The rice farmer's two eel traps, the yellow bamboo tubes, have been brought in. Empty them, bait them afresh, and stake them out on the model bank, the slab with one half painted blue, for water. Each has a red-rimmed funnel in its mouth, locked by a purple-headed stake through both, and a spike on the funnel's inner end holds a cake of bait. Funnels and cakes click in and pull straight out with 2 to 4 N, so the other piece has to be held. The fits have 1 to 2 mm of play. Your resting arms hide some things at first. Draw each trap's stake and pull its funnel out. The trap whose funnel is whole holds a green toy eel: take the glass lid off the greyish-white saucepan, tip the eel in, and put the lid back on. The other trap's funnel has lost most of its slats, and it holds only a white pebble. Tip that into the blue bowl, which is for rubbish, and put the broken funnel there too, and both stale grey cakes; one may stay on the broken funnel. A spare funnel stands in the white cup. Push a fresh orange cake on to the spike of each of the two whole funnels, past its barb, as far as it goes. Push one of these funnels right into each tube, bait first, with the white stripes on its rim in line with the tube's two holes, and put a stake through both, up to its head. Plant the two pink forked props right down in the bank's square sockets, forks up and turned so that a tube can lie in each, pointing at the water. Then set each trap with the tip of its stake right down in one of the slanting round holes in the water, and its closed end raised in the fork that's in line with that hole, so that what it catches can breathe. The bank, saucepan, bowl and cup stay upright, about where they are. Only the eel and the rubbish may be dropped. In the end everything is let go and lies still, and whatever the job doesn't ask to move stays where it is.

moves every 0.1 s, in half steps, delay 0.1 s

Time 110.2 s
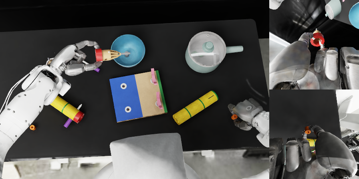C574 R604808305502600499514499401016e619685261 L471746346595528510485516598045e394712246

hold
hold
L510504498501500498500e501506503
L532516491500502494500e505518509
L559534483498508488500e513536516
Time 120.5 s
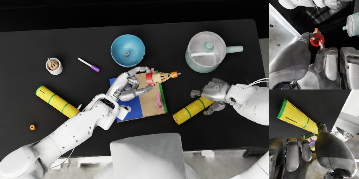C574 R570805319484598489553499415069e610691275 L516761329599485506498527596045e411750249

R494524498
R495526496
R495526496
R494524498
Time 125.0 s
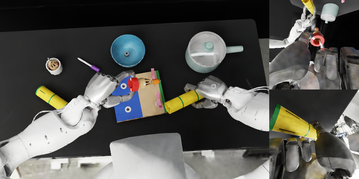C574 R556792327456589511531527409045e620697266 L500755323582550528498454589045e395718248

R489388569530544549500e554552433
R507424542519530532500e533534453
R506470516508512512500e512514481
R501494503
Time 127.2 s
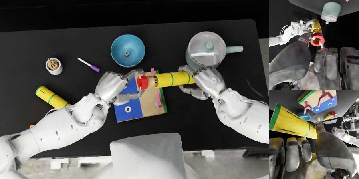C574 R546773335441573535502545410045e629707256 L508759326583549527498454589045e400723254

R491496496 L510502502
R493496497 L508502501
R494496500 L506502500
R494496500e503510497 L506502500
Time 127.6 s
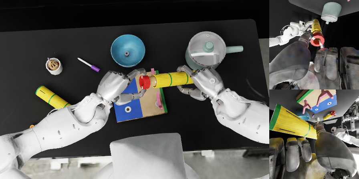C574 R545772334441573535502545410045e629707256 L510759326583549527498454589045e402723255

R492498499e504512495 L506502500
R493500497 L508504501
R493498497 L508504501
R493496497 L506502500
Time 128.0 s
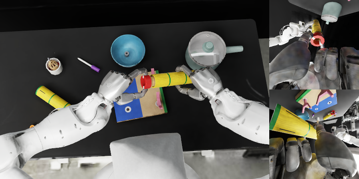C574 R543771334441573535502544410045e629708256 L511760327583549527498454589045e402724256

R493496497 L506502500e503514499
R492496499 L508502501e503516499
R492496499 L506504500
R493498497 L506504500
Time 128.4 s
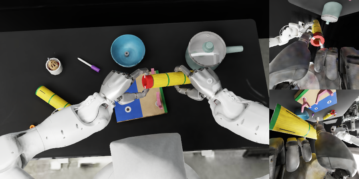C574 R542771334441573535502544410045e629708256 L512760327583549527498454589045e403726256

R496498498 L504502500
hold
hold
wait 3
L501500498500502500530
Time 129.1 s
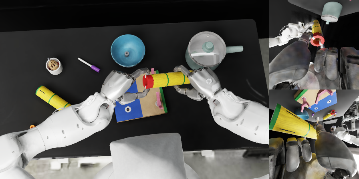C574 R542771334441573535502544410045e628708257 L513760327583549528497454589045e403726257

L501500498500502500530
L500500500500500500517
hold
hold
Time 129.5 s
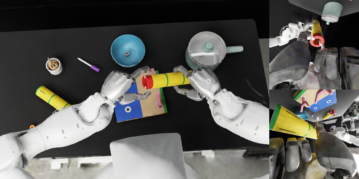C574 R541771333441573535502544410045e628708257 L513760327583549527498454589069e403726257

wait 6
L494516508502504510500e502494505
L471554529509512536500e506476516
L432592554513520564500e511454526
L384606577511522583500e514440530
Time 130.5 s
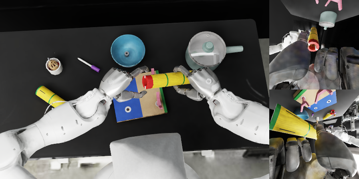C574 R541770334441573535502545410045e628708257 L505773333570568523518452586069e405721259

L347590586506518585500e515434526
L343554576502510574500e514440519
L389522549500504548500e509460510
L457504521499500517500e503484503
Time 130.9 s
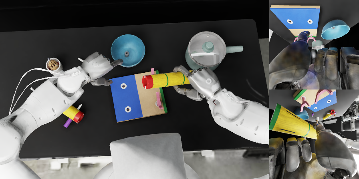C574 R541770334441573535502545410045e628708257 L475788347529594520547468582069e407711263

L494500504
hold
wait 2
L493518506498498510500e508502508
L476558521495496533500e530510527
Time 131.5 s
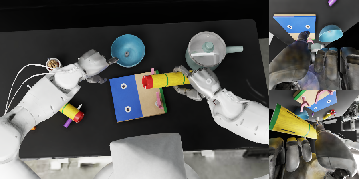C574 R541770334441573535502545410045e628708257 L474788348526594520548469583069e408710265

L459594535493496553500e556518547
L454596544493494564500e571524553
L456572543499494560500e570524544
L473540528501498539500e549516529
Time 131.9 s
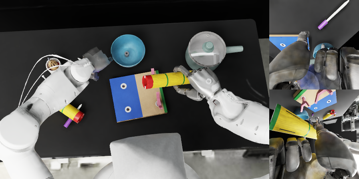C574 R541770334441573535502545410045e628708257 L462807357481597517551495586069e419713273

L491514511500500515500e521506511
L501504503
hold
hold
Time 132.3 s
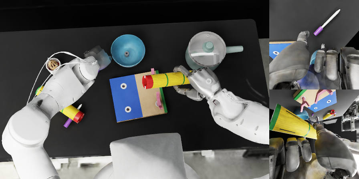C574 R541770334441573535502545410045e628708257 L461809359475595517551498586069e424715275

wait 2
L495512502500500500461
L492522503500502500461
L493528501500504500485
L492528503
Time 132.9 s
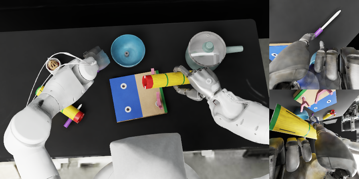C574 R541770334441573535502545410045e628708257 L460812359475595517552498586029e424717276

L492528503499504502500
L493528501
L493528501500504500500
L493522501
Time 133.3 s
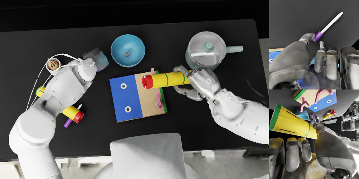C574 R541770334441573535502545410045e628708257 L458818360475595518554498584030e427721276

L498512499498502499488
L501508498498500499488
L503504499500500500483
L502502501500500500490
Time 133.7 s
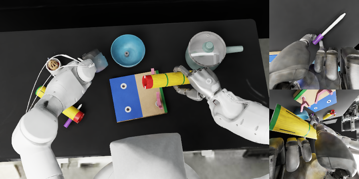C574 R541770334441573535502545410045e628708257 L458820360476595518554499584016e428723276

hold
hold
hold
L501488498
L500476500
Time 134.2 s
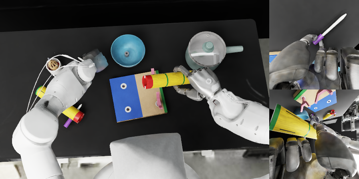C574 R541770334441573535502545410045e628708257 L458820360476595517555499584013e427722276

L497468503
L499470502
L499470502
L498478499
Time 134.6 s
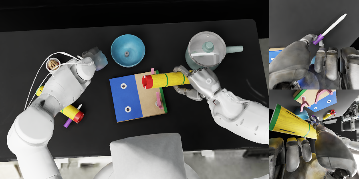C574 R541770334441573535502545410045e628708257 L458814360476595517554499584013e425718276

L497478501
L499474502
L499470502
L498470499
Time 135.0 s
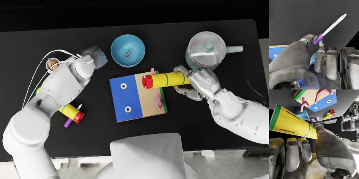C574 R541770334441573535502545410045e628708257 L458809360476595517554499584013e423715275

L498470499
L499476502
L499488502
hold
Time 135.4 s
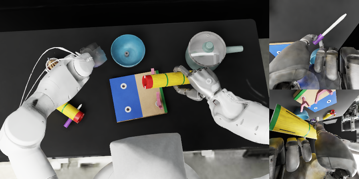C574 R541770334441573535502545410045e628708257 L458804360476595518554498584013e422712275

hold
hold
R495504511503498497500e493500512
R483514536511492485500e479504539
R460524559519488475500e462514565
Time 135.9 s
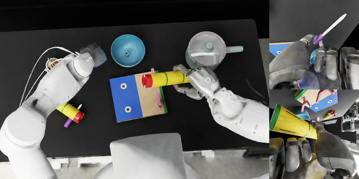C574 R541771336443573536504547412045e627708259 L458804360476595518554499584013e422712275

R439526568521488476500e449526576
R431524558518490483500e448534567
R446518536510492491500e463530543
R476510512e484514517
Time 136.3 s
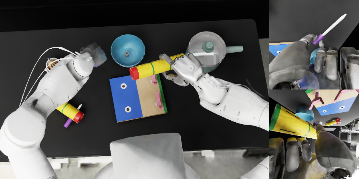C574 R529774349450576543518557420045e618713272 L458804360476595518554499584013e422712275

R496504500
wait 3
Le500500500
L504498502500496496500e500500500
L508496501499492491500e500500500
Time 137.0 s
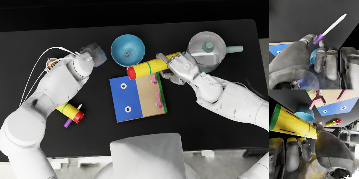C574 R528775350451576543520557420045e617714274 L458804360477596517553498584013e422712275

L511492505498488488500e500500500
L516488504495484485500e502500501
L519488506495480481500e500500500
L521486507496476479500e500500500
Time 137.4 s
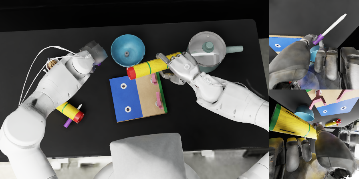C574 R528775350451576543520557420045e617714274 L462802361486598512543495590013e422712275

L523482507493474475500e500500500
L526480506492472473500e500500500
L526478506491470470500e500498500
L527476507487468469500e500498500
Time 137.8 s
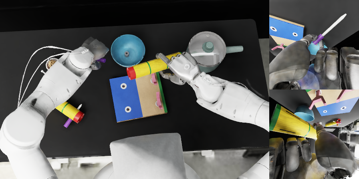C574 R528775350451576543520557420045e617714274 L468798362505600504522495597013e422711275

L528472510486468466500e500500500
L529472508486468466500e500500500
L529470508484466465500e500500500
L529468508480466464500e500500500
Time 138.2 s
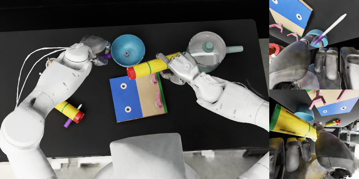C574 R528775350451576543520557420045e617714274 L475791364531595498496504600013e422711275

L530466506479468463500e500500500
L533464505479470463500e500498500
L530462506479470463500e500498500
L530460506477472462500e500498500
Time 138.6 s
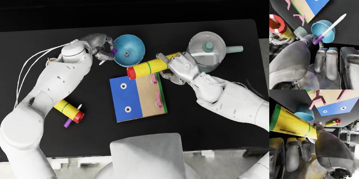C574 R528775350451576543520557420045e617714274 L482783365558581493477524594013e422711275

L531458504475474461500e500500500
L531456504477476462500e500500500
L526456504476478464500e498500499
L524456504476480464500e500500500
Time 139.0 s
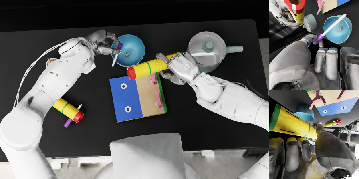C574 R528775350451576543520557420045e617714274 L488774366578562493471545584013e422711275

L525458502478484465500e500498500
L523458501479486467500e500500500
L520458504480488470500e500500500
L518460503481490473500e500500500
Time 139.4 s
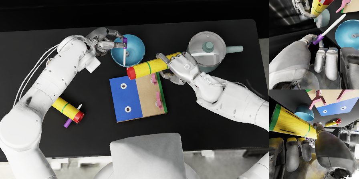C574 R528775350451576543520557420045e617714274 L494764366592539495477566572013e421710275

L516464502482490475500e500500500
L513468501486492477500e500498500
L511474500489496480500e500500500
L508478501491496485500e500500500
